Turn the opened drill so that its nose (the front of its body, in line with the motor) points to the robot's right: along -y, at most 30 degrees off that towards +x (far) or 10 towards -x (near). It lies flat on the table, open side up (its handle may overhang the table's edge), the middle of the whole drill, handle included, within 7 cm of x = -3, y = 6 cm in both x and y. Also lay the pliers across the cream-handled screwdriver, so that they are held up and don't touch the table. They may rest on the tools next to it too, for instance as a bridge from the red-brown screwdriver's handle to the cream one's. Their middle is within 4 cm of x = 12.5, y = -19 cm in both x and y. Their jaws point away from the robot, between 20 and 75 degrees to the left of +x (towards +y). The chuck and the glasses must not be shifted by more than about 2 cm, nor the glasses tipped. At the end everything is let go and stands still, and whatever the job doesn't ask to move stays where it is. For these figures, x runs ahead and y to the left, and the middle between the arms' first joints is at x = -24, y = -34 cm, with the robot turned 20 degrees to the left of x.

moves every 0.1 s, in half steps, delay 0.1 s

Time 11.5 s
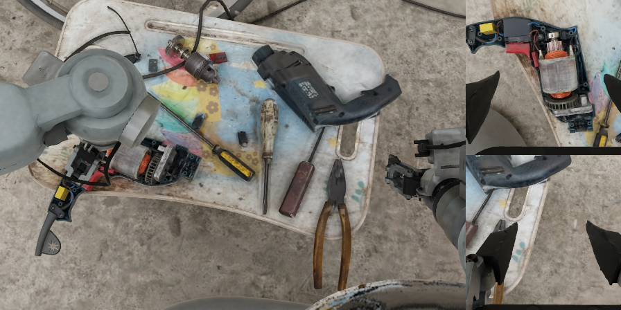C573 R571712314496583556600500506060e640665213 L455713319481597512553500585092e390624271

R459528483470502496500
R449534479470504498500
R463524486482502501500e509456587
R477522489488504495500
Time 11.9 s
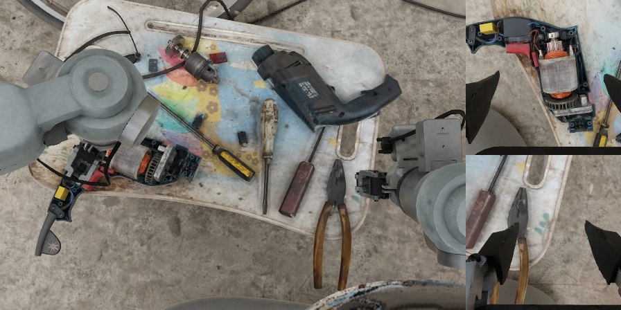C573 R561718309497593537600501505059e638664234 L455713319481597512553500585092e390624271

R465532476486508497500
R455532475486506499500
R477520487492504498500e493468554
R483516491496506498500e491478542
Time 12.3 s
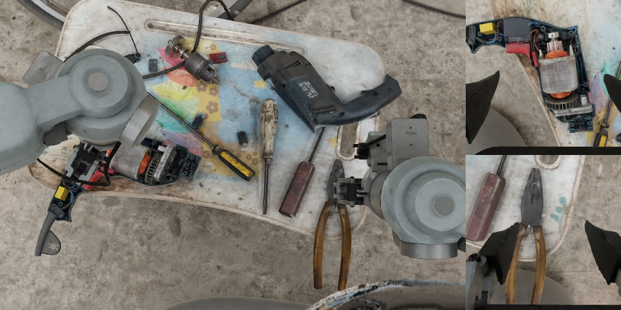C573 R555723305500596528600500500059e638657247 L455713319481597512553500585092e390624271

R481516491498510500500
R479516487498510500500
R485514491498508500500e490486529
R488510493
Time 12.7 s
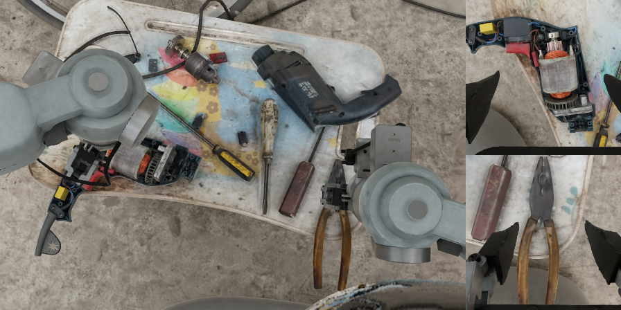C573 R551726302501596527600500493059e635655254 L455713319481597512553500585092e390624271

R490508495500504500500
R488508493500506500500e492480528
R489510491498506500500e492472536
R490508497500504498500
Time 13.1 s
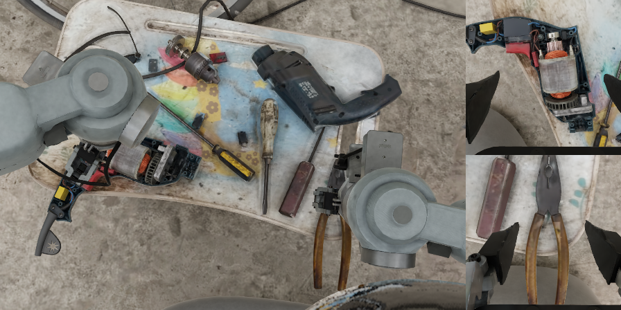C573 R548728301502597526599501489059e634652258 L455713319481597512553500585092e390624271

R494506498
R498502498e499480516
Re501478512
hold
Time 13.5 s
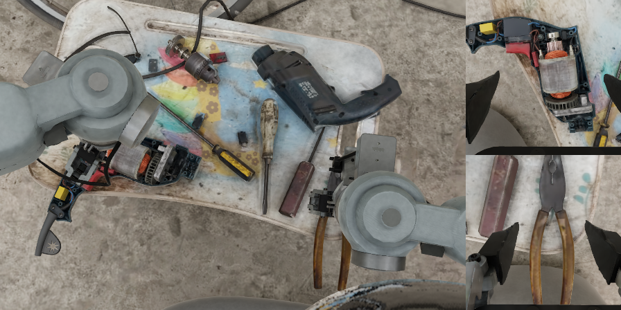C573 R547729300503597526599500488059e633650262 L455713319481597512553500585092e390624271

hold
hold
R502524508
R503542514
R505540508e497486514
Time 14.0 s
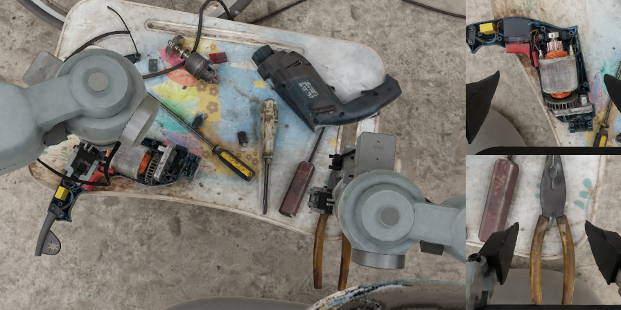C573 R547731302503596527599500488059e633649263 L455713319481597512553500585092e390624271

R502530506e497478520
R503526510
R503526508
R502522504
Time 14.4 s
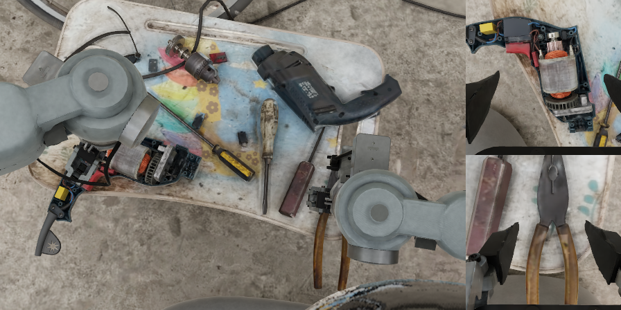C573 R548737303503596526599500488059e632647265 L455713319481597512553500585092e390624271

R500516502e495480518
R500516502e495474522
R503512508
R502510504
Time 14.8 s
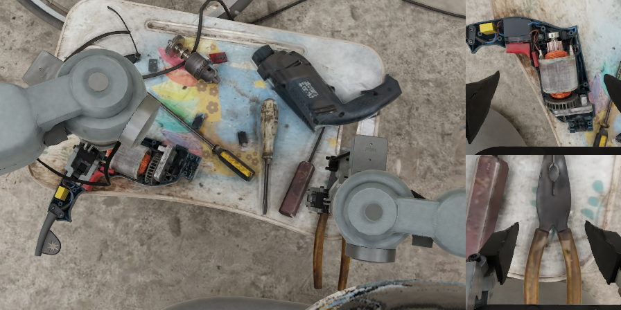C573 R548741304503597526599500488059e631645267 L455713319481597512553500585092e390624271

R500510504
R500512504e495486514
R500510500e495480516
R502502502500500500460
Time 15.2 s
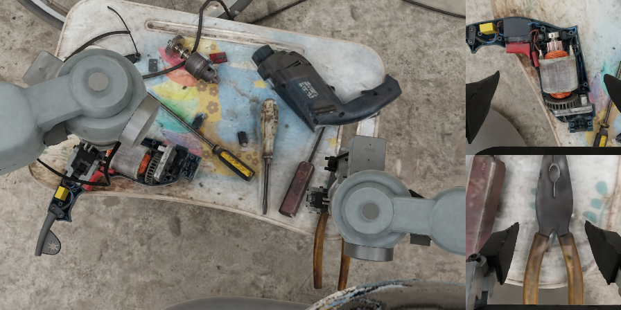C573 R548743304503597526599500488059e631644268 L455713319481597512553500585092e390624271

R500500502500500500460
R502500502500500500460
R502500502500500500469
R500500502500500500471
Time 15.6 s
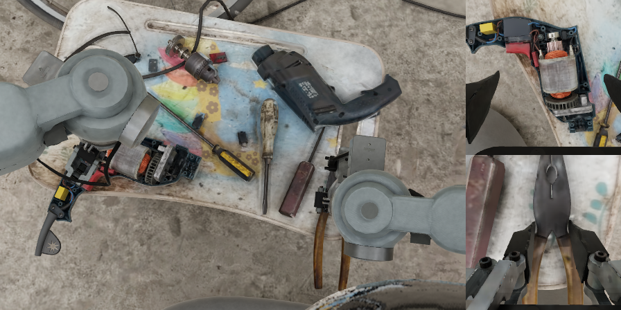C573 R548743304503597526599500488030e631643269 L455713319481597512553500585092e390624271

R500500502500500500471
R502500500500500500471
R500500500
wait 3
R500480500
R500460500
R487432513502488500490
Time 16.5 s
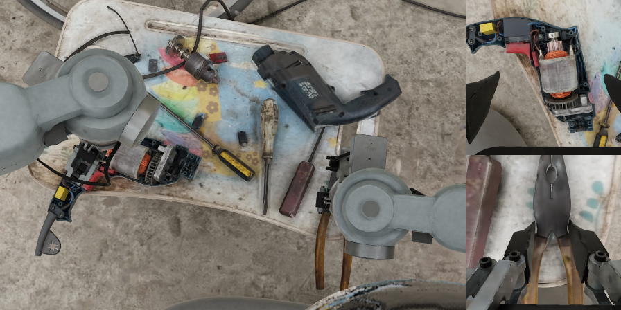C573 R549741304504597525599500488030e631641269 L455713319481597512553500585092e390624271

R477416521504478502490
R459442540504474502490e486454531
R449476551504472502490e469466544
R451496549504474500490
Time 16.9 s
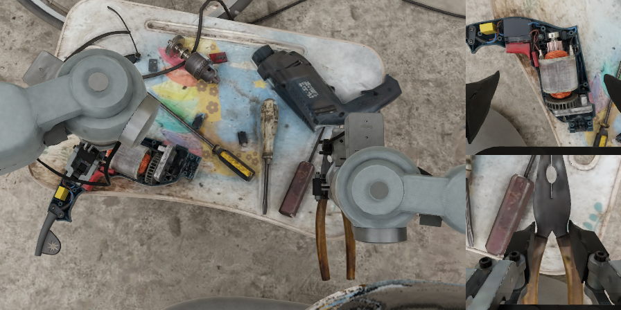C573 R543730309499597526600501503030e630635273 L455713319481597512553500585092e390624271

R457498549504476498490
R449500551502474500490
R451498551502476500490
R457498549504480500490
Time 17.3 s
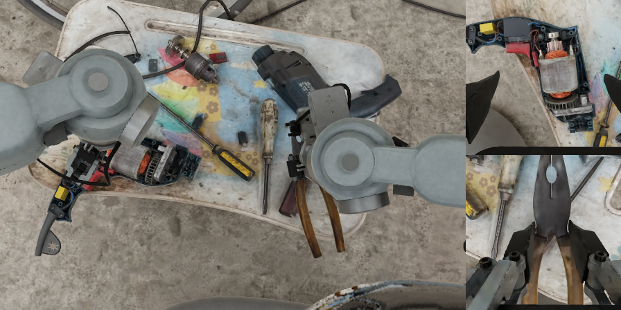C573 R533730318494596526598500522030e623632280 L455713319481597512553500585092e390624271

R459496546504482502490
R466496538502484502490
R472496532502486500490
R476496527502490500490
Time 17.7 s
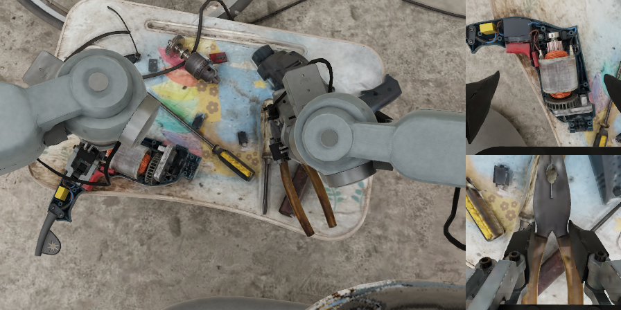C573 R526731325490596526594500535030e618632284 L455713319481597512553500585092e390624271

R485496515502494500490
R491502509502496500490e487476513
R492508505502494500490e487472513
R496510508502494500490
